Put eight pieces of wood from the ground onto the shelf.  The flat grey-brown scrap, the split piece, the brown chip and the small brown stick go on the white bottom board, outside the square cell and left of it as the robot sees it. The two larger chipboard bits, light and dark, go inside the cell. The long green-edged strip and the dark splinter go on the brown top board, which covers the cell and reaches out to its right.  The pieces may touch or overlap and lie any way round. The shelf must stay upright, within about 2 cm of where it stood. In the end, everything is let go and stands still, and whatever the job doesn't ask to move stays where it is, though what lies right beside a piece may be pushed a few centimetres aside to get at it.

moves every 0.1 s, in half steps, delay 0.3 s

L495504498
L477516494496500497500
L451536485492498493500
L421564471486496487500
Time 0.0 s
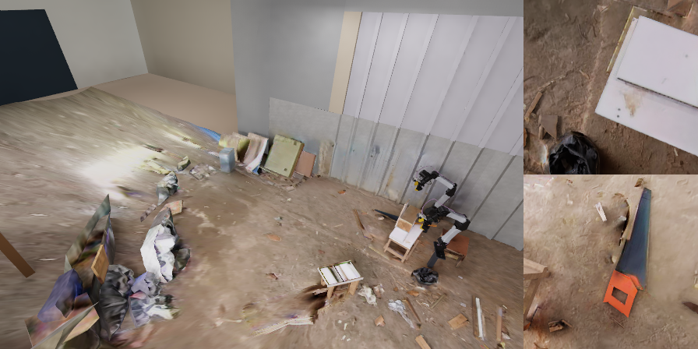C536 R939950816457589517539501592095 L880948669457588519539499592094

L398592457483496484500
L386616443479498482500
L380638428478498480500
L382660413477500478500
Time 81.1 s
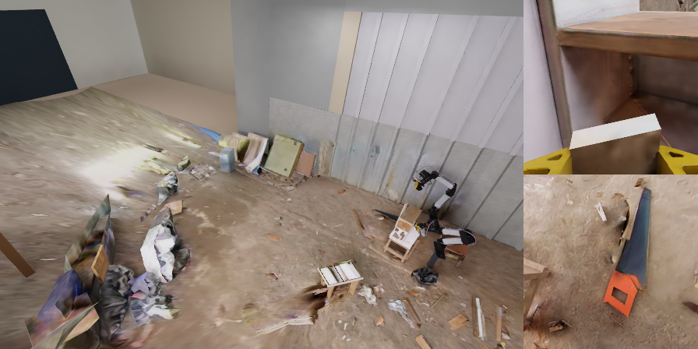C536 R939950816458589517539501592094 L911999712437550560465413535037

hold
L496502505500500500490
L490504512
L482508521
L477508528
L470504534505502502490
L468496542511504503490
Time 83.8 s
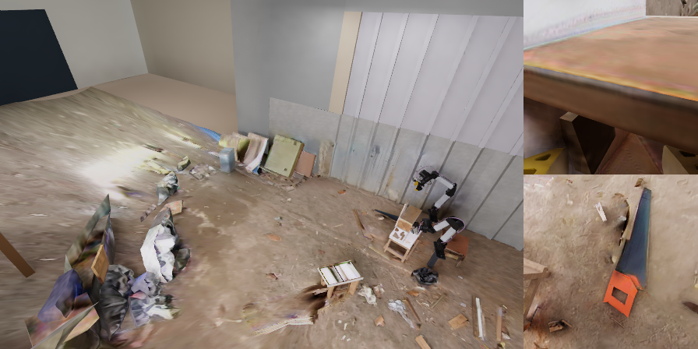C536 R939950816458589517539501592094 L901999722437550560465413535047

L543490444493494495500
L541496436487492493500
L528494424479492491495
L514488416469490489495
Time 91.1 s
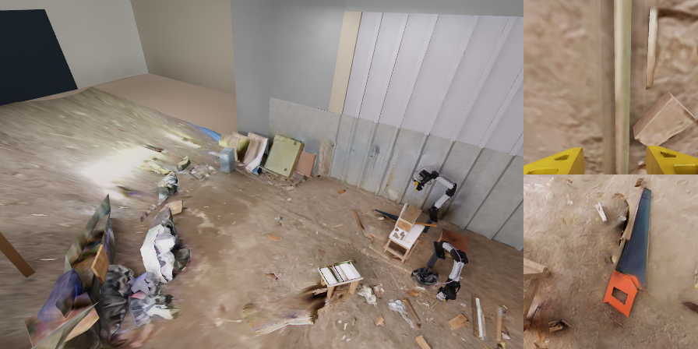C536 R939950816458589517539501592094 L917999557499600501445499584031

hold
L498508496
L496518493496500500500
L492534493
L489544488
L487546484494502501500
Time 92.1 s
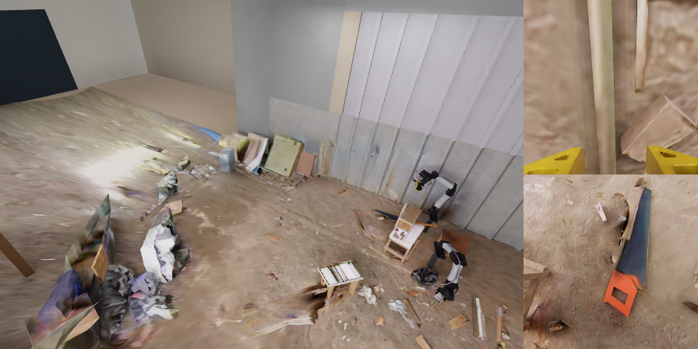C536 R939950816458589517539501592094 L917999560500600505445496584031

L488524473490500503500
L489520479492500502500
L491514482494500501500
L491506482
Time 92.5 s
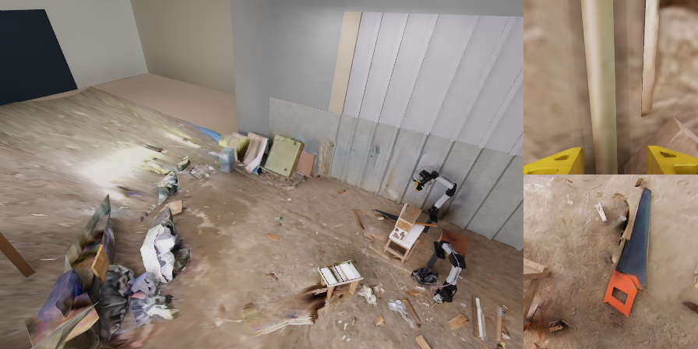C536 R939950816458589517539501592094 L917999560500600504446497584031

L489502479494500501500
L489500479494500501500
L490498481494500501500
L492498484
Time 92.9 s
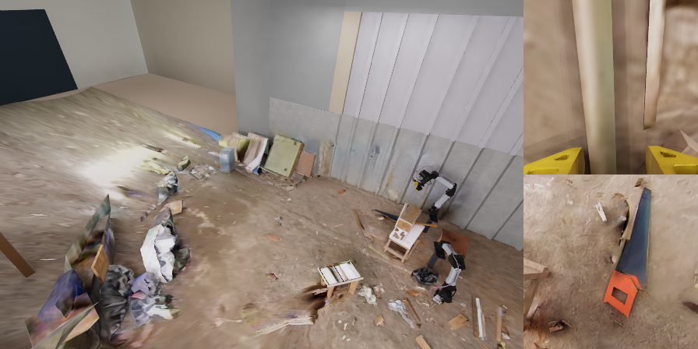C536 R939950816458589517539501592094 L917999560500600504446496584031

L492498484
L493498486
L493498488
L498500492
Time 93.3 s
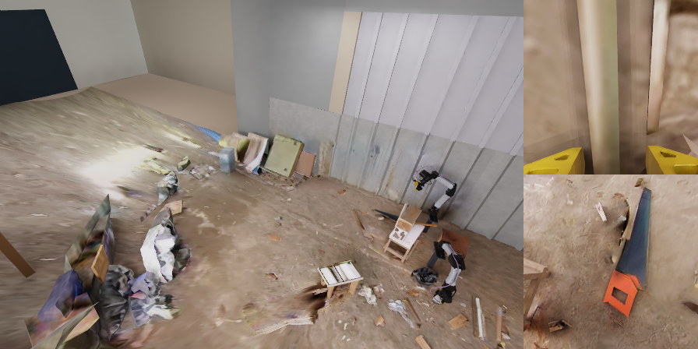C536 R939950816458589517539501592094 L917999559500600504446497584031

L500500496
L501500497500500500469
L502500499500500500469
L502500499500500500488
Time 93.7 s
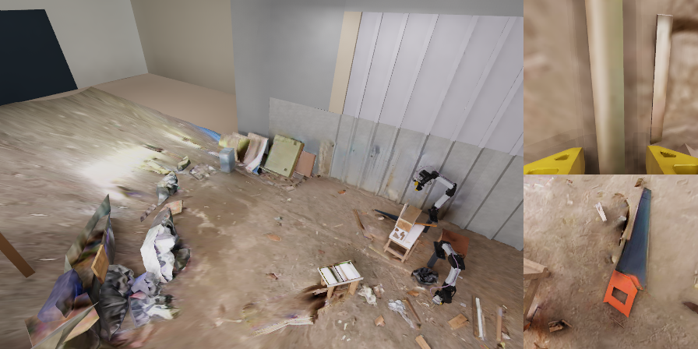C536 R939950816458589517539501592094 L916999558499600502446498584031

L504502503500500500490
L503500501500500500490
L504500503500500500490
L503486501
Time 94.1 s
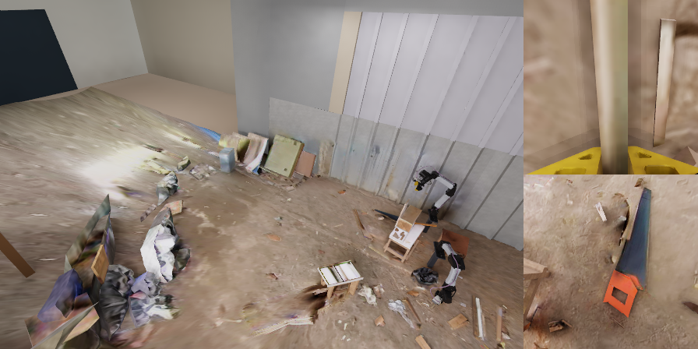C536 R939950816458589517539501592094 L915999557499600501446498584011

L504470503
L502442504
L502412504
L497372490
L492342477494500501490
L493332479494500501490
L500336491
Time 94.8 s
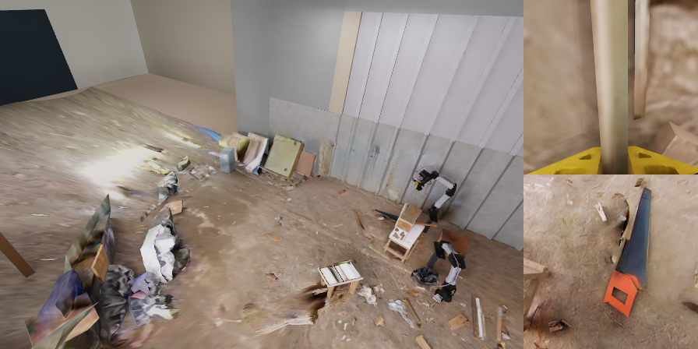C536 R939950816458589517539501592094 L917999561500600504446496584011

L504388507
L508436516505500497490
L509474520507500496490
L509484520507500496490
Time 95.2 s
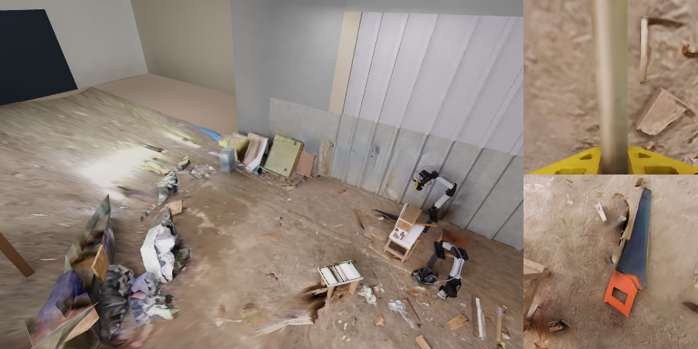C536 R939950816458589517539501592094 L915999555498600498446500584011

L506484511
L504484507
L504484503
L502484499
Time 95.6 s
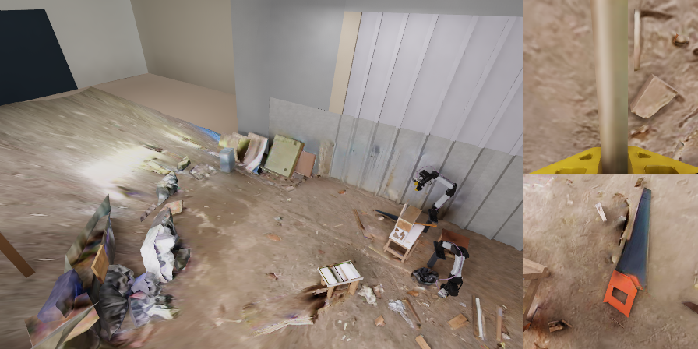C536 R939950816458589517539501592094 L915999557499600501446499584011

L499484494
L498486492
L499492494
hold
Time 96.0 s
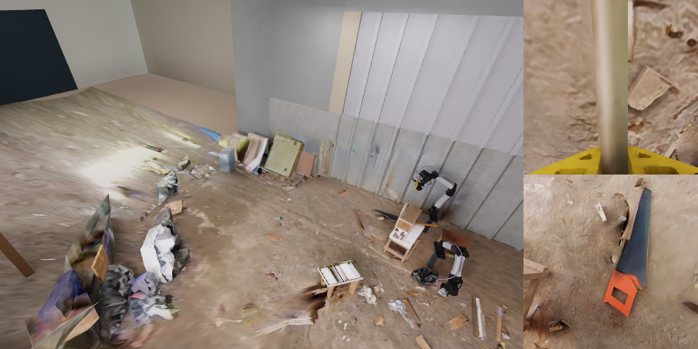C536 R939950816458589517539501592094 L916999558500600503446497584011

hold
hold
L494494514500506500490
L485486528500512500490
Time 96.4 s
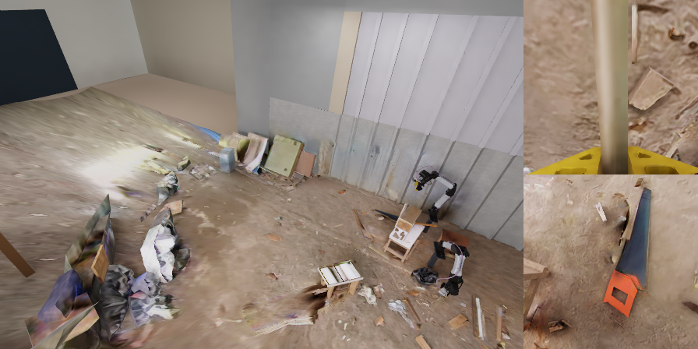C536 R939950816458589517539501592094 L916999557500600501446499584011

L475470547500522500490
L463458554496532502490
L463460545496532502490
L464460546496534502490
L465462550496534502490
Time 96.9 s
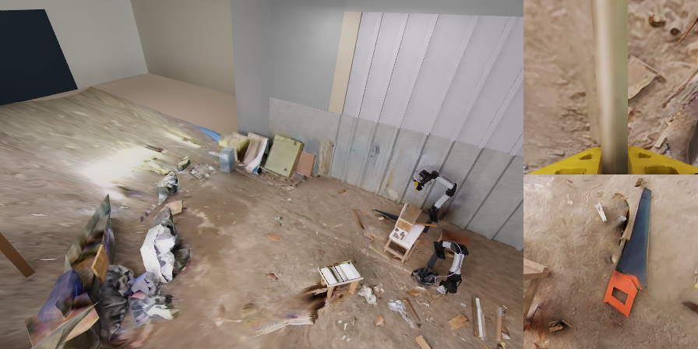C536 R939950816458589517539501592094 L914999564501600503451497587011

L467462562498536501490
L462458565499538503490
L460456562499538503490
L464458564501538502490
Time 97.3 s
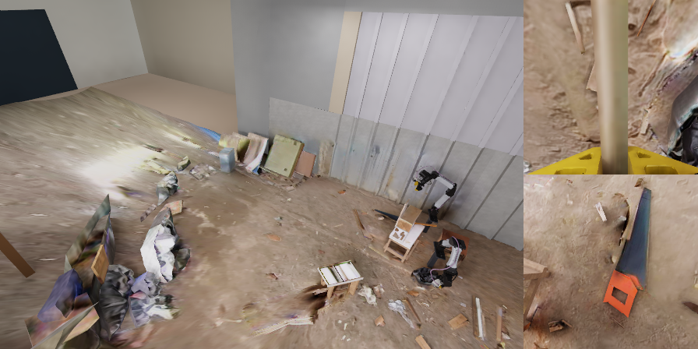C536 R939950816458589517539501592094 L909999571501600502464498593011

L465460571502538499490
L467462574504538498490
L467462574504538498490
L470462572504536498490
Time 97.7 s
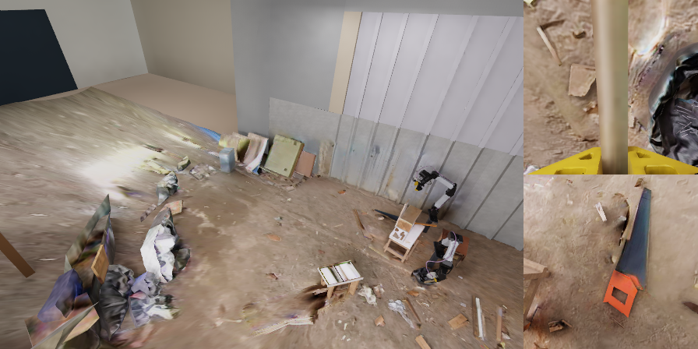C536 R939950816458589517539501592094 L902999583500600500484500599011

L471460574504536498490
L472460576504536498490
L472460576504536498490
L474462575504536498490
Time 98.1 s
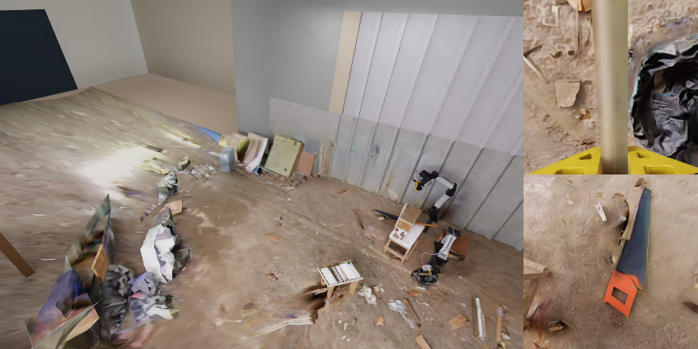C536 R939950816458589517539501592094 L896999594500600500504500600011

L474462575504536495490
L472456587504542495490
L467448599504546495490
L468438605503550496490
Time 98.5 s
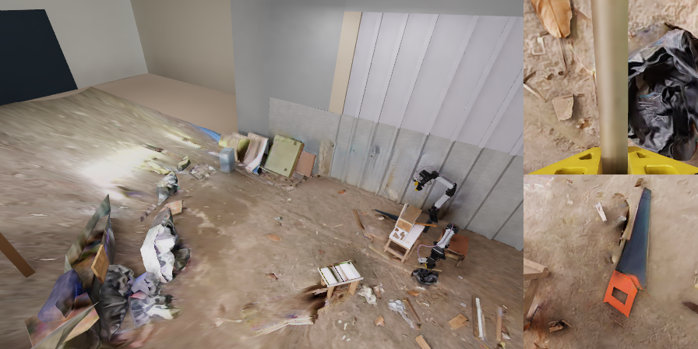C536 R939950816458589517539501592094 L890999605499600499523501597011

L470430606504552498490
L482436593502546499490
L493442585503540496490
L502452576503536496490
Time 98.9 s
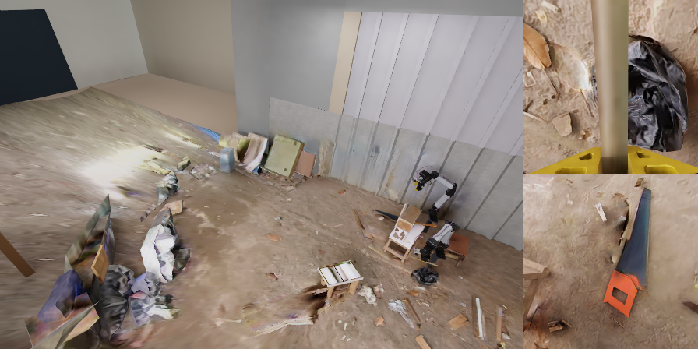C536 R939950816458589517539501592094 L884999621500600500547500588011

L504454575503534496490
L504452575501536497490
L504450575502536499490
L502448576502534499490
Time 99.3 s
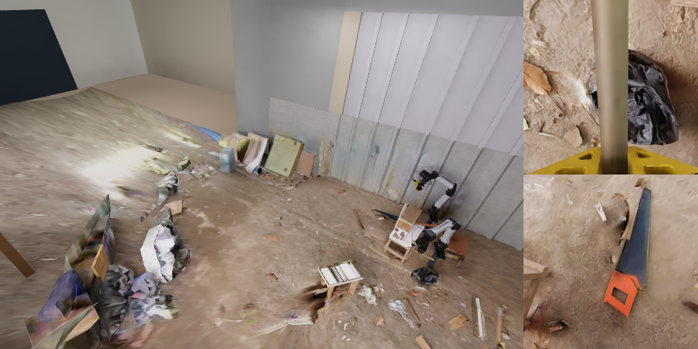C536 R939950816458589517539501592094 L883999634500600500564500577011

L504450575502534499490
L504452575501534497490
L504452577501534497490
L504450577501534497490
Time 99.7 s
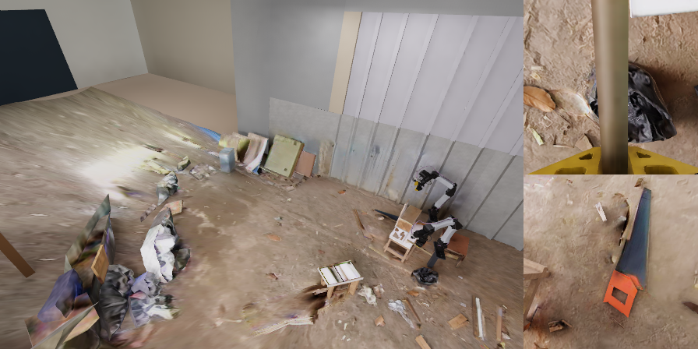C536 R939950816458589517539501592094 L883998648500600500579500561011

L505450574501532497490
L505450574501532497490
L506452576501532497490
L506456576500532496490
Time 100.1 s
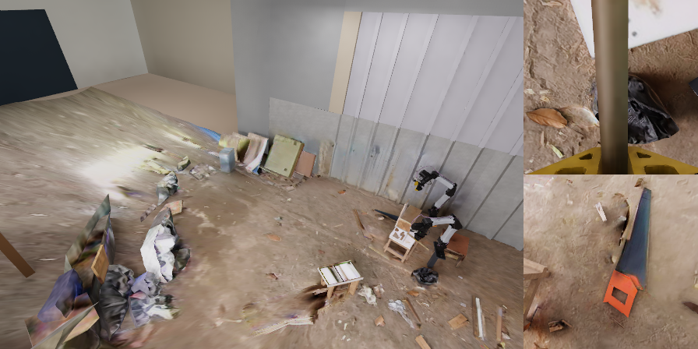C536 R939950816458589517539501592094 L884992660501600500588499547011

L506460576501532497490
L506464576501532497490
L505466574502532499490
L506472571503530501490
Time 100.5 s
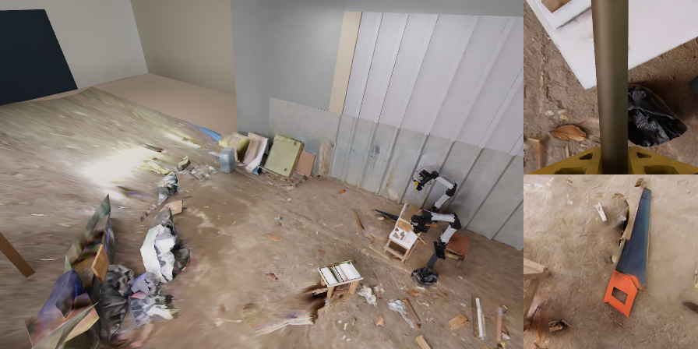C536 R939950816458589517539501592094 L884982674498600501596502527011

L508480566504528503490
L509486563505526504490
L507486564506526506490
L513486572505530504490
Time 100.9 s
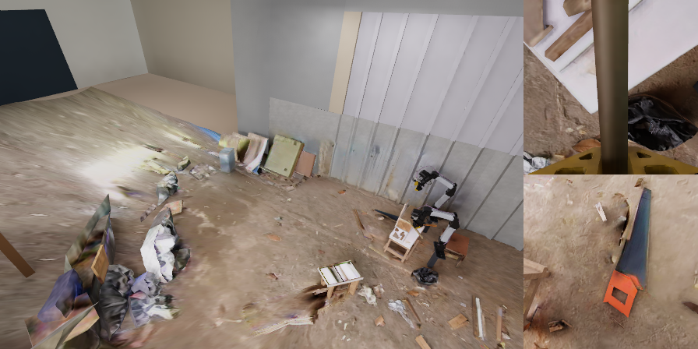C536 R939950816458589517539501592094 L886976685495600503599504510011

L521488582504534503490
L524494584503536501490
L529500584500534500490
L532504585499534498490
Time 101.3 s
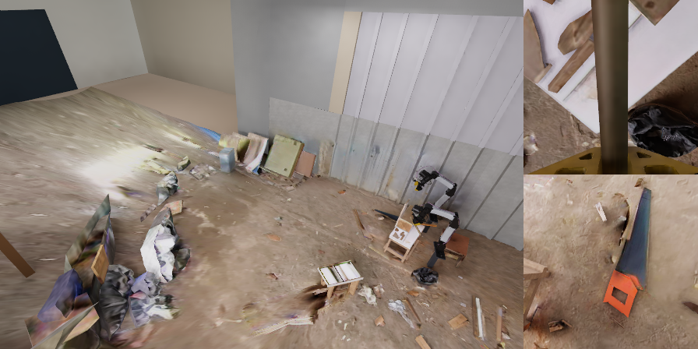C536 R939950816458589517539501592094 L890973695493600505600507495011

L533504584499534498490
L534504586499534498490
L534506586499534498490
L536504585500534500490
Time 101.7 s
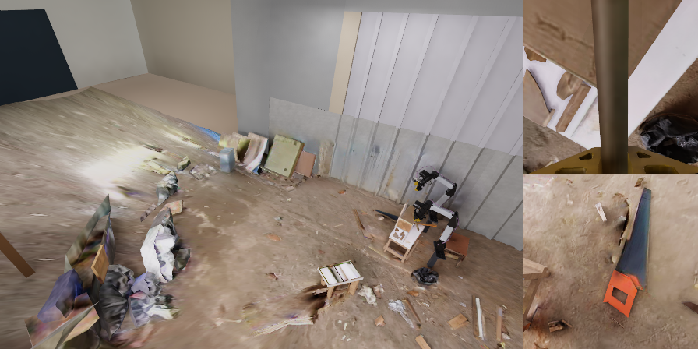C536 R939950816458589517539501592094 L897972708493600507597508476011

L537506587503534501490
L537506587504534503490
L535506588506534503490
L534508590505534502490
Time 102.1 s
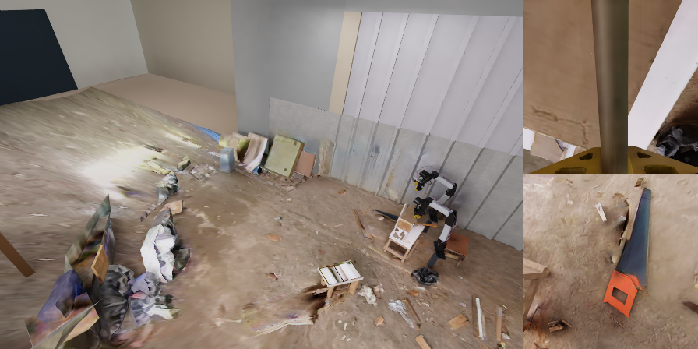C536 R939950816458589517539501592094 L903971719495600508592508461011

L531512588504532503490
L526512583503530501490
L514514561503522501490
L509520547500516500490
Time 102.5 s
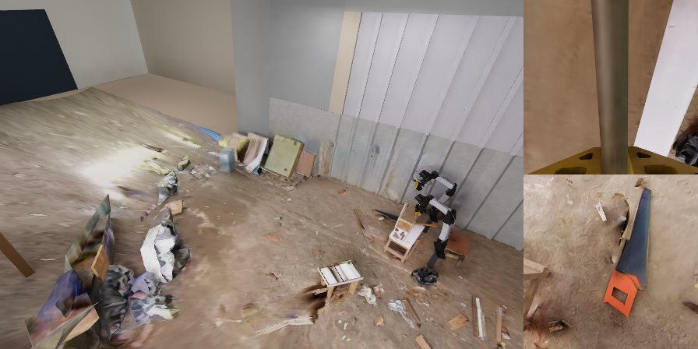C536 R939950816458589517539501592094 L911971731495599510582510443011

L508526541497514499490
L509528543496514497490
L508528541496512497490
L502528530496508497490
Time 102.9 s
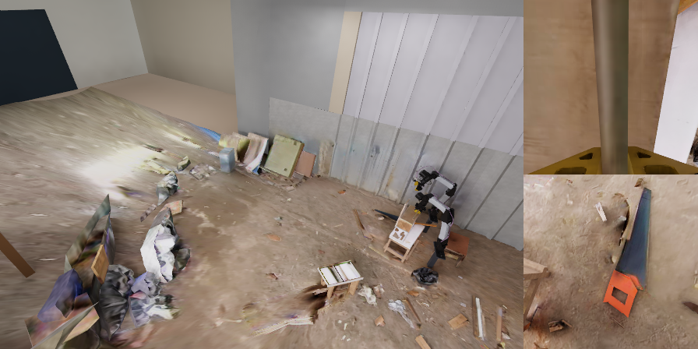C536 R939950816458589517539501592094 L915972738496599510575510435011

L500526525496506497490
L501526522496504497490
L500530521496504497490
L500532521496504497490
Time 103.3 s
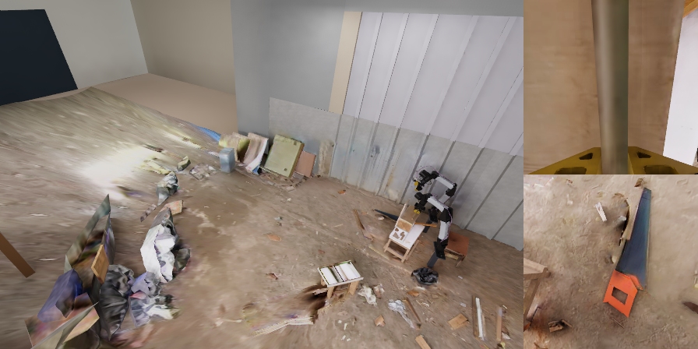C536 R939950816458589517539501592094 L916975741497600508573508432011

L500530521
L499530519
L500528518
L500528518
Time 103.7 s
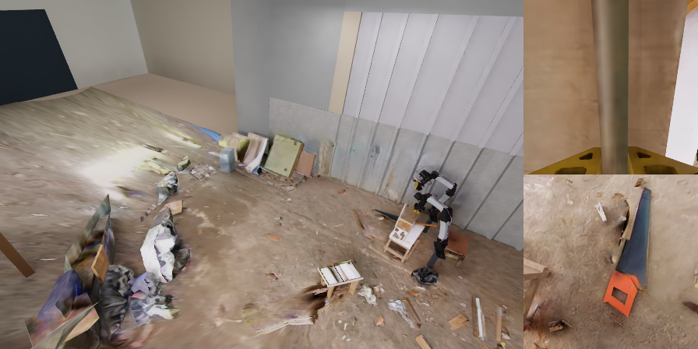C536 R939950816458589517539501592094 L916977741497600507572507431011

L499526516
L499526516
L500522513
L501512511
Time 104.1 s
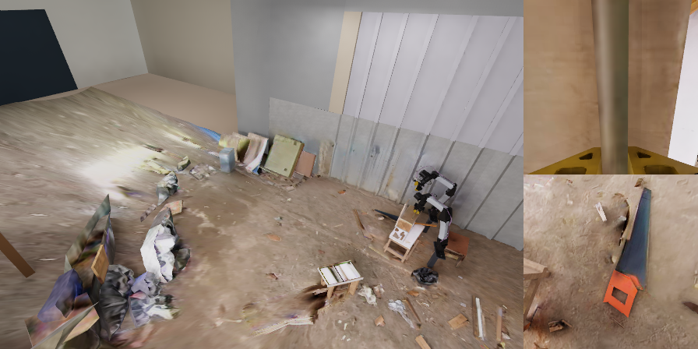C536 R939950816458589517539501592094 L916977742497600507572507431011

L503504505
hold
hold
hold
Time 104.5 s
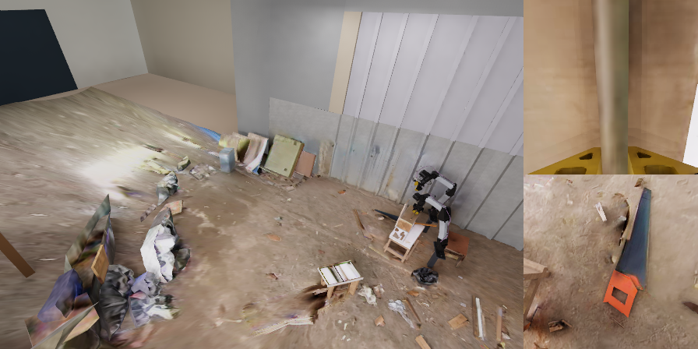C536 R939950816458589517539501592094 L915980744498600505572505430011

hold
L502504499496500497490
L502510499494500497490
L502514499491500496490
L501508497494500497490
hold
L501496497
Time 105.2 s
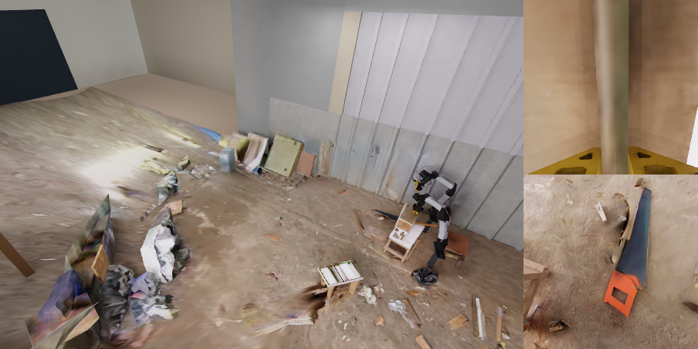C536 R939950816458589517539501592094 L916982744499600504571504430011

L501496497
L501496497
L501496497
L501496497
hold
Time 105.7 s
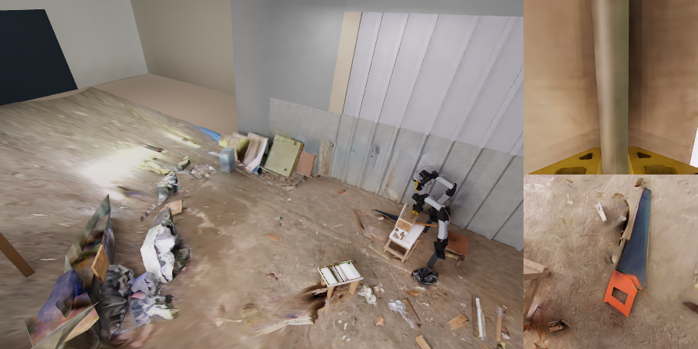C536 R939950816458589517539501592094 L916983744499600502571502430011

hold
hold
hold
hold
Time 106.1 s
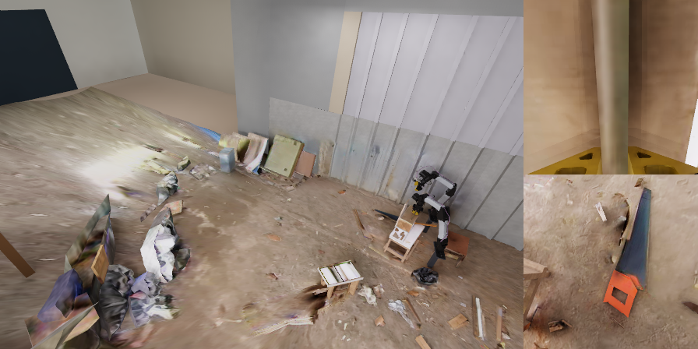C536 R939950816458589517539501592094 L916982744500600502571501430011

L498498501501500502514
L498500501501500502513
L498498501501500502511
hold
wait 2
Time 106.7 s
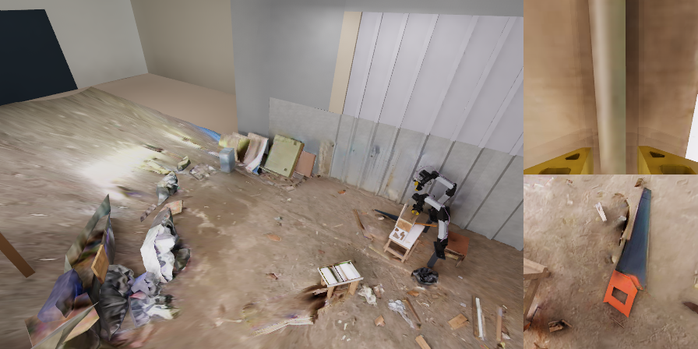C536 R939950816458589517539501592094 L916982744500600502571501430022

L498488501505500502500
L498476501508500502500
L497454495514496506500
L494430489523494510500
L486408460530484514509
L477396435532474517509
L466402405530462518515
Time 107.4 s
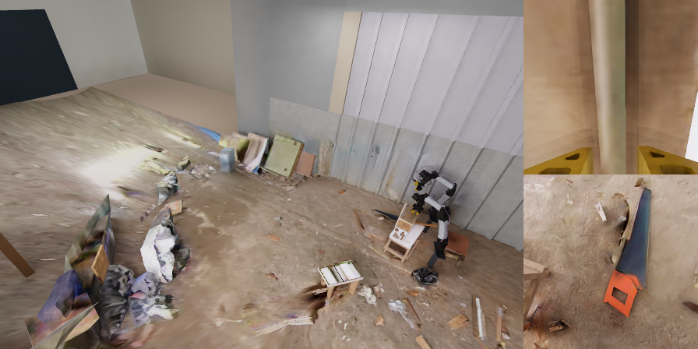C536 R939950816458589517539501592094 L916981744499600503571503430022

L457412394528456519510
L457422389525452518514
L456424392524452519509
L464438410520458517510
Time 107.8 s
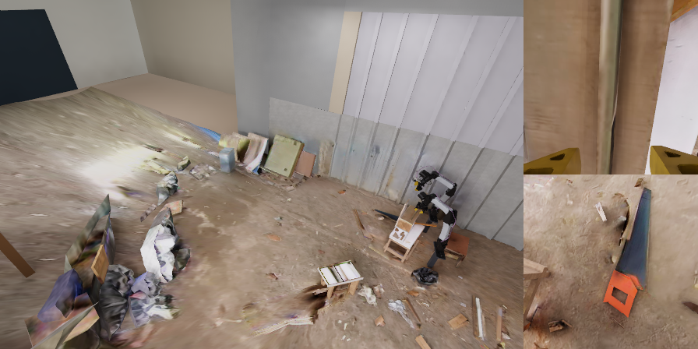C536 R939950816458589517539501592094 L914966735492598518576517437035

L470454426514466513505
L483482455506478506500
L488500477501486502500
L493508490498492501500
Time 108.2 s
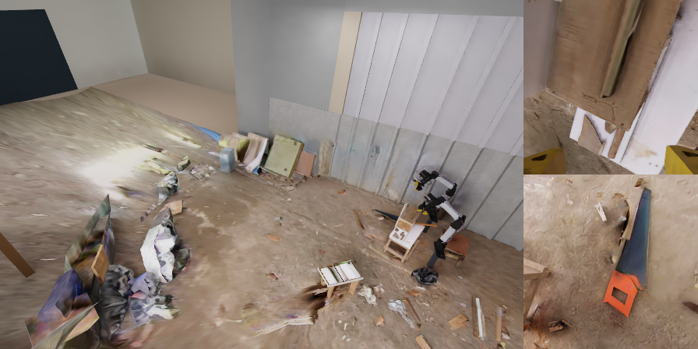C536 R939950816458589517539501592094 L908952718478593529585533460050

L494508494498492501500
L494508494498494501500
L494508494498494501500
L495504496
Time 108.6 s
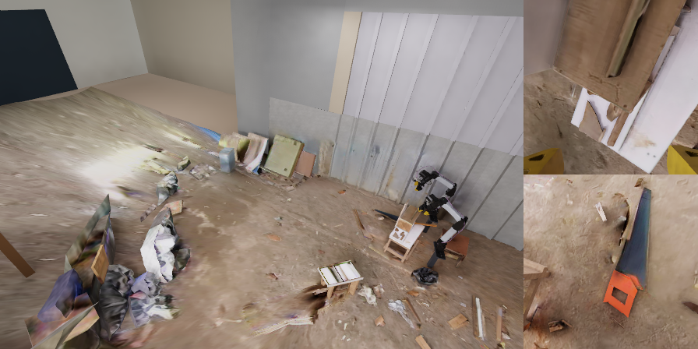C536 R939950816458589517539501592094 L907949713474592530587536466052

L495500498
L496496500
L497496499
L498496501
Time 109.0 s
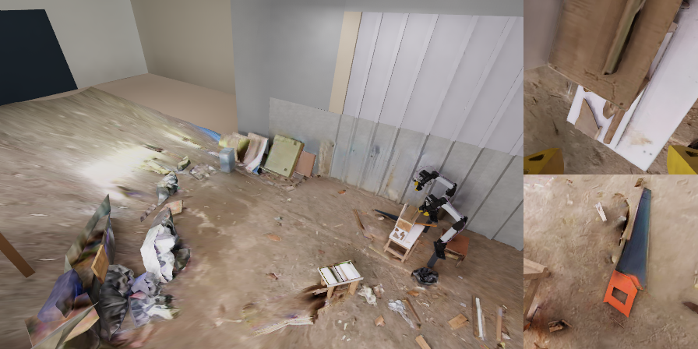C536 R939950816458589517539501592094 L907950713474592528588535467052

L499496503
hold
hold
hold
